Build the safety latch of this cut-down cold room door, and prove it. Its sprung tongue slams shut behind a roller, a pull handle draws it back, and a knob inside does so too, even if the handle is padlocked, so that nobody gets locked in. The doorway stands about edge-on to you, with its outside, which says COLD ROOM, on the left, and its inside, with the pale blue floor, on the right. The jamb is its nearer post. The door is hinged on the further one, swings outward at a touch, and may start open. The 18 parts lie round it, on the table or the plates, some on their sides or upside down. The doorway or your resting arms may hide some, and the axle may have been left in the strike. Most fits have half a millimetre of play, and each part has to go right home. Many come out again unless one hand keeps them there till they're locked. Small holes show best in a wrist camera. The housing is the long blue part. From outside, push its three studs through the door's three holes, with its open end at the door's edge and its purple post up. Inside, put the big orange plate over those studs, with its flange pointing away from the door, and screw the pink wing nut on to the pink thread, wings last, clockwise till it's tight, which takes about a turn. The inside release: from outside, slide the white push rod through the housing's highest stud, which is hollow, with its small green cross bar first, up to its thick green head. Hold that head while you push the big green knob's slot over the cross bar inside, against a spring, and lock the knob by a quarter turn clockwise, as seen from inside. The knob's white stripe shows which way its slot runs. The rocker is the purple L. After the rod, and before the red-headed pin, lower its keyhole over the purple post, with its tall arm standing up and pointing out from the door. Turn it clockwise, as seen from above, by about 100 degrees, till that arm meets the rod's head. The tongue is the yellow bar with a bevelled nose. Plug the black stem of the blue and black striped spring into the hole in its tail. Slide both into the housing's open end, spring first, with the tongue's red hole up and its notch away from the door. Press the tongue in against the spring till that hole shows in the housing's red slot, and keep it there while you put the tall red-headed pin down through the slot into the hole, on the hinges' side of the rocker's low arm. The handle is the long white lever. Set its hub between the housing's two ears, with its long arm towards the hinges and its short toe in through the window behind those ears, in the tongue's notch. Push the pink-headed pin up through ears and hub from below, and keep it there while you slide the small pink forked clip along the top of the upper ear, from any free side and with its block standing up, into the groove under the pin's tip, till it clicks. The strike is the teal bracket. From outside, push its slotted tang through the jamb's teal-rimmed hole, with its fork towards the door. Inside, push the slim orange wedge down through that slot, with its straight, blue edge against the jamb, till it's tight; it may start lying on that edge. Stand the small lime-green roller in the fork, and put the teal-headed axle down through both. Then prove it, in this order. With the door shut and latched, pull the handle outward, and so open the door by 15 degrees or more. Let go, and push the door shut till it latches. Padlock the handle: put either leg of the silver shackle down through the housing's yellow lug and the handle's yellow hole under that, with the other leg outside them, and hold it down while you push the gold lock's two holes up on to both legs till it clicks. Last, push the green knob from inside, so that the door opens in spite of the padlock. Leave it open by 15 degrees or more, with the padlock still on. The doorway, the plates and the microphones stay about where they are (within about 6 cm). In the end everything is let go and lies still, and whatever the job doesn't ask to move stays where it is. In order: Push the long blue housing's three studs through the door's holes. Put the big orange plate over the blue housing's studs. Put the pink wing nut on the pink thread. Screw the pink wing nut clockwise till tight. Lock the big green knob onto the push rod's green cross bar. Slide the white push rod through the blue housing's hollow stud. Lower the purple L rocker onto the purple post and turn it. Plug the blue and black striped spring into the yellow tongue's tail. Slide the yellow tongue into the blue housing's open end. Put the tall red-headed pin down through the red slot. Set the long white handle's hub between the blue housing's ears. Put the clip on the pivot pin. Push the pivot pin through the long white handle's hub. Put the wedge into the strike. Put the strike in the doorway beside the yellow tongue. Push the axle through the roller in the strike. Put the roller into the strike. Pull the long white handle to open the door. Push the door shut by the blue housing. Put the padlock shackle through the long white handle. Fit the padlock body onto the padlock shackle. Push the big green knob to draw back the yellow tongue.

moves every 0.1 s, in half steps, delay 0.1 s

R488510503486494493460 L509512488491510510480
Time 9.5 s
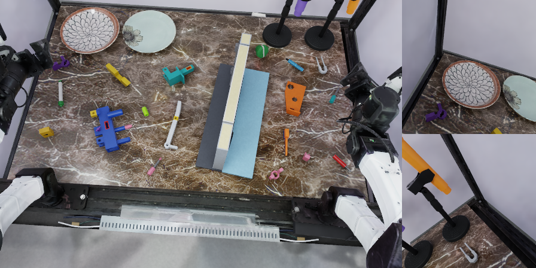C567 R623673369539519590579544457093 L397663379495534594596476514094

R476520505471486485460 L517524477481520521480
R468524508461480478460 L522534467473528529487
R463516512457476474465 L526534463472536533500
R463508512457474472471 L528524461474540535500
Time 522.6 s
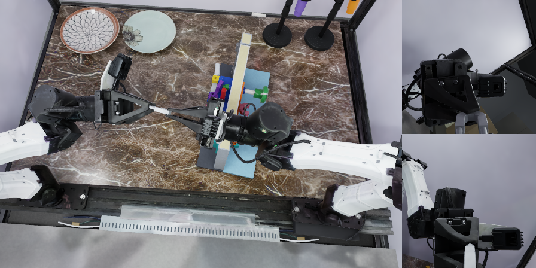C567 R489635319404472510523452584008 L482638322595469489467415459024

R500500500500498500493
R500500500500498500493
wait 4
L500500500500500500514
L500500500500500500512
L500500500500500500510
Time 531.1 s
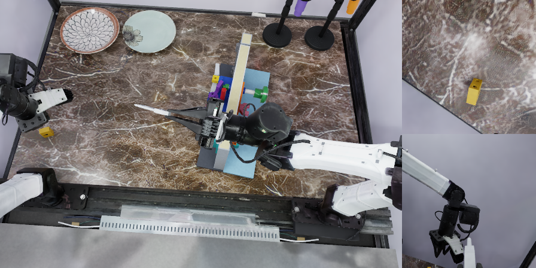C567 R489636318404472509522452585008 L395697343491597524545525414032

L470500497475532521500
L472498497477530519500
L474494497479528517500
L474496499477526517500
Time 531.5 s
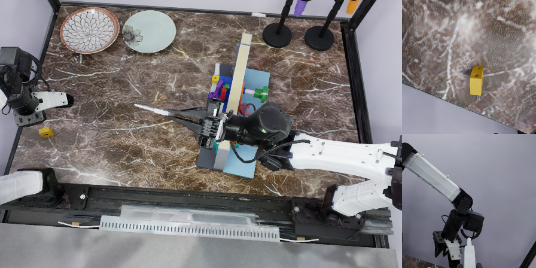C567 R489636318404472509522452585008 L391700345484598512530517406032

L480496495481522513500
L482494493483520511500
L482492493483520511500
L480494495479522511500
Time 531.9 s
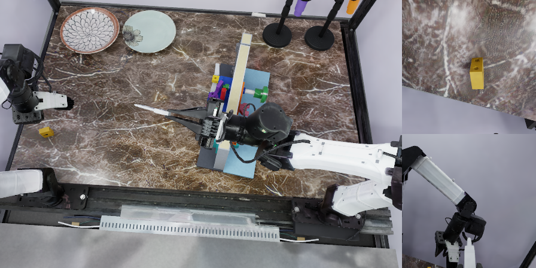C567 R489636318404472509522452585008 L388701345480598506522510403032

L480496493477522511500
L484492493480518509500
L488488491486514507500
L492486490490510504500
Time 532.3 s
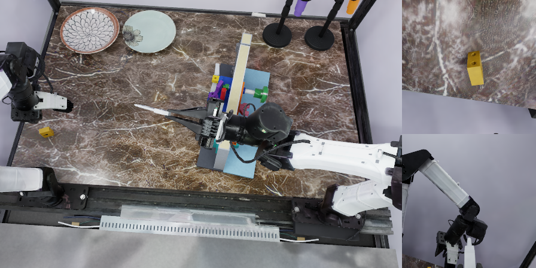C567 R489636318404472509522452585008 L386703346477597500514503401032

L494486490492508504500
L496486490494506504500
L496486490494504504500
L498488492494504502500
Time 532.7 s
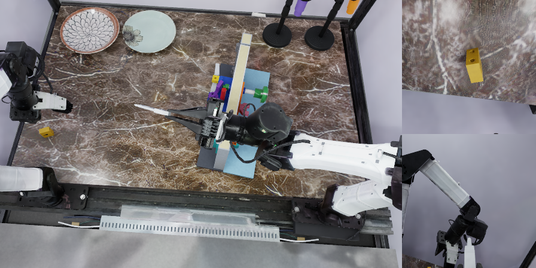C567 R489636318404472509522452585008 L385702346476597499512502401032

L498492492
L500496494
hold
hold
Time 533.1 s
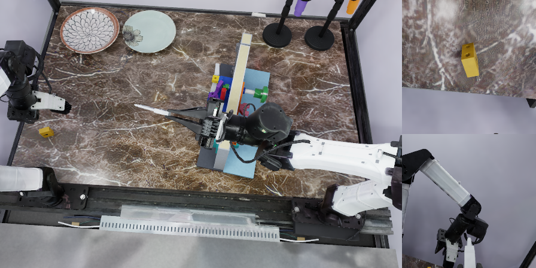C567 R489636318404472509522452585008 L385701345475597497511500401032

hold
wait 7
L504526510505490486500
L507550516511482471500
L505568518514476463500
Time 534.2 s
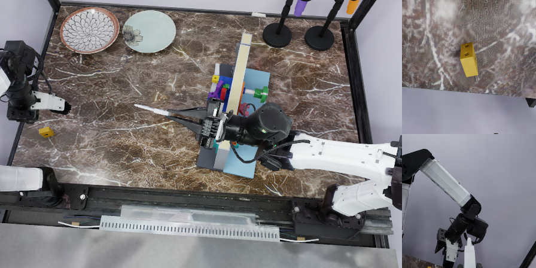C567 R489636318404472509522452585008 L385701345476597497513500401032

L507576514514476461500
L509566516514480465500
L509554516515484469500
L509548514513488475500
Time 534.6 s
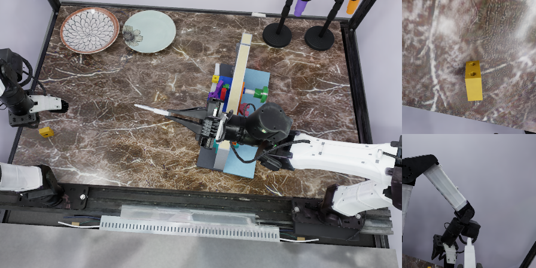C567 R489636318404472509522452585008 L383711345490600499527501404032

L507544512511490477500
L506546508509492484500
L504548504505494488500
L506548500504498492500
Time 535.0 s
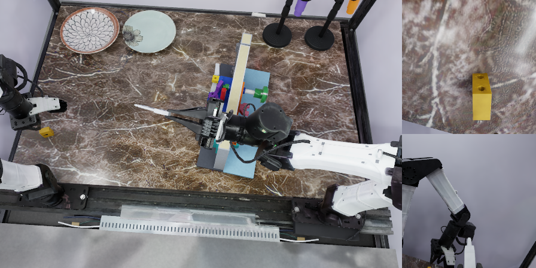C567 R489636318404472509522452585008 L382717346497600502533502406032

L506544500502500494500
L506532502504500496500
L508528498502500496500
L508526496
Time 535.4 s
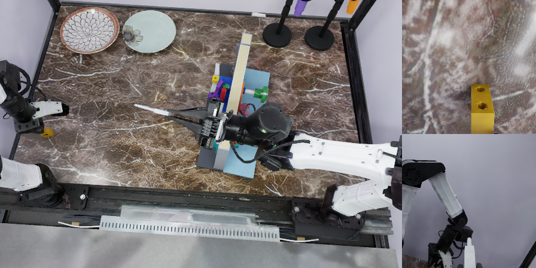C567 R489636318404472509522452585008 L382722346498600501533502406032

L508528492
L509532488498500494500
L509538486496500494500
L509544486496500494500
L509544486496500494500
L509542486496500494500
L509540488498500494500
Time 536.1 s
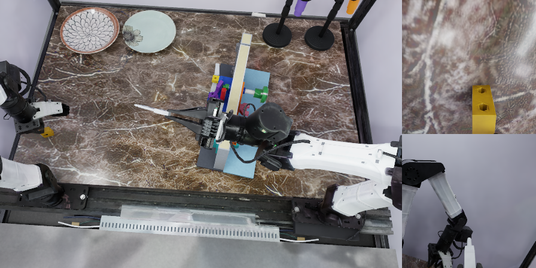C567 R489636318404472509522452585008 L382722346498600502533503406032

L509540488498500494500
L509540488496500494500
L509540488496500494500
L509540488496500494500
L509540488496500494500
L509540488496500494500
L509540488496500494500
L509540488496500494500
L509540488496500494500
L509540488496500494500
L509540488496500494500
L500500500500500500500
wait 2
L502506498
L502506500
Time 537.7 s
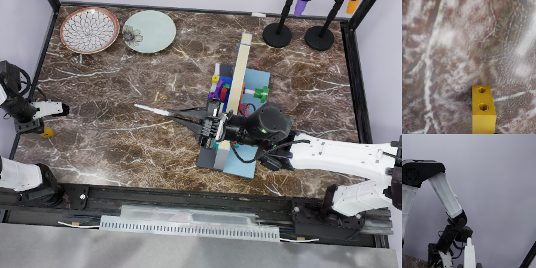C567 R489636318404472509522452585008 L382722346498600502533502406032

L504496496498500498500
L507486490
L509478486496500494500
L513472485496500494500
L511472489498500494500
L510476494
L510484496
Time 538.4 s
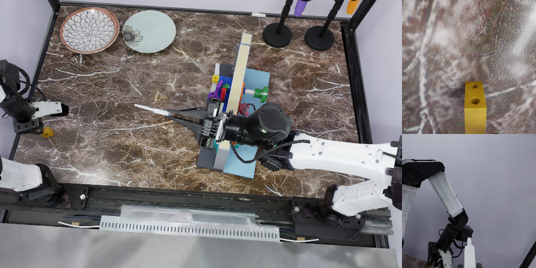C567 R489636318404472509522452585008 L382720344499600499533500406032

L508486498
L508486500
L508486500
L508488502
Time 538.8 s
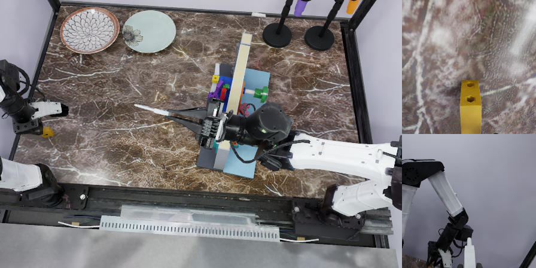C567 R489636318404472509522452585008 L383719344499600498533499406032

L506492500
L504498500
hold
hold
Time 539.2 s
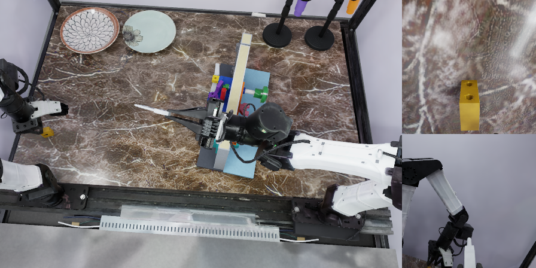C567 R489636318404472509522452585008 L384718344501600500533499406032

hold
hold
L498500500
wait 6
L498510506502498502500
L495520512506498502500
L495530512506498502500
L496538506
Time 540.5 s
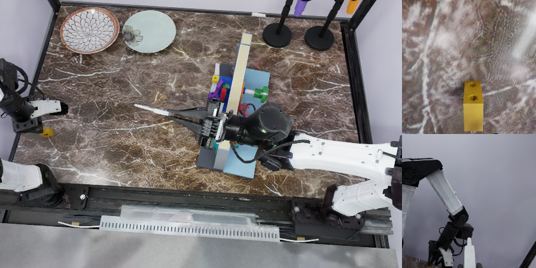C567 R489636318404472509522452585008 L383718345500600502533501406032

L500542496
L502538494496498500500
L502534494
L504532494
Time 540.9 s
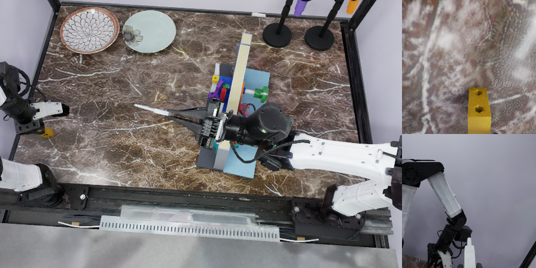C567 R489636318404472509522452585008 L383722345500600503534502406032

L504534490
L504534490
L504530490
L504524492
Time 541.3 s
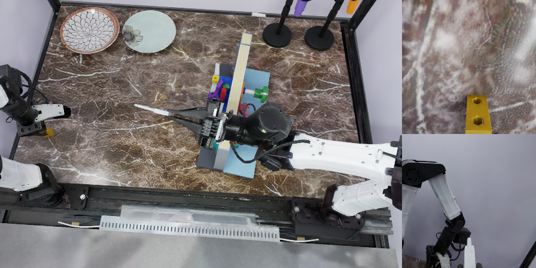C567 R489636318404472509522452585008 L383725345500600502534502406032

L502518494
L502516494
L504516492
L504514492
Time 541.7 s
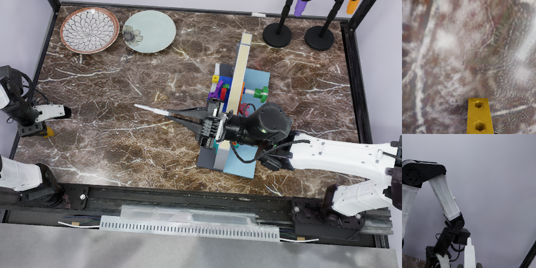C567 R489636318404472509522452585008 L383726345500600503534503406032

L504512492
L502508494
L500504498
hold
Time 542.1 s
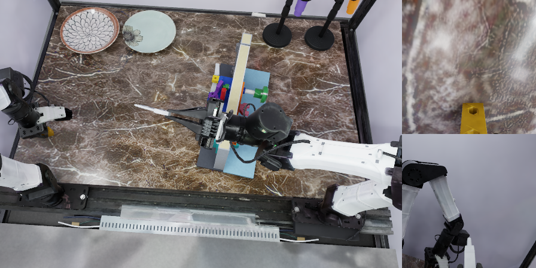C567 R489636318404472509522452585008 L383727344500600501534501406032

hold
hold
L500500498498500500476
L500500498498500500476
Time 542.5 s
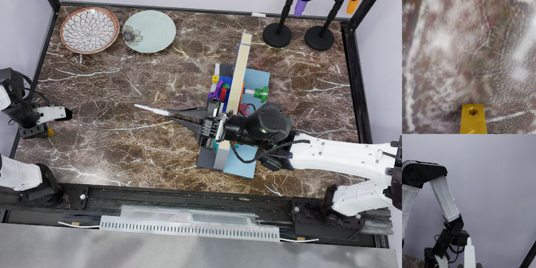C567 R489636318404472509522452585008 L383727344500600501535501406027

L500500498498500500486
L500498500498500500492
L500498500498500500492
L500498500498500500492
L500498500
hold
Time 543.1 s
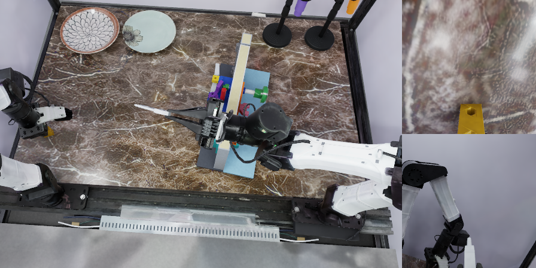C567 R489636318404472509522452585008 L383728344500600501535501406016

hold
hold
hold
R511510525495508486493 L510472492498500496490
R522520549489516473493 L521444483496498490490
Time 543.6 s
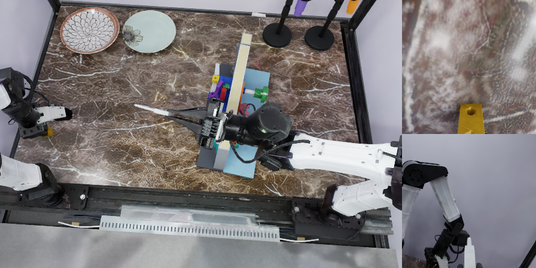C567 R489636318404473509521452585008 L383727344500600500535500406016

R531530565484520463493 L540432500509496486490
R537520568482522459493 L559430523525494483490
R535512562482520461493 L582446532537498476490
R531514561480518459493 L594458537543500472490
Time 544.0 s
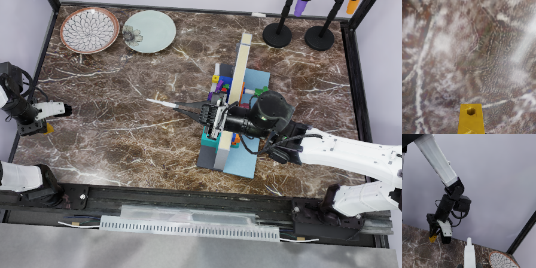C567 R492643327402492518520455587008 L387719344503600504535503406016

R524514541484514469493 L572474531533500476490
R524520539484514469493 L575480528533498472490
R524524539482512469493 L580480534532498466490
R522510537487512475493 L574482532530498468490
